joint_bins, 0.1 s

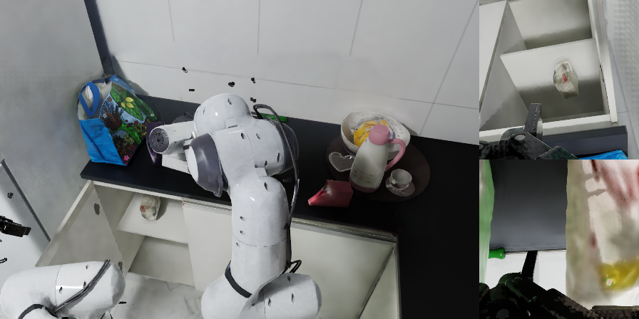R joints 9 18 15 -118 -91 147 113, 663 7 100, 75 -21 -63, 27 96 0, 88. L joints 11 -77 57 -163 33 112 47, 206 451 166, 44 -17 -88, 34 94 -1, 88. Camera -384 -193 1058, 70 5 -71, 6 -100 0

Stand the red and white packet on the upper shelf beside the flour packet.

128 128 128 128 129 128 127 243 128 128 128 128 128 128 128 255
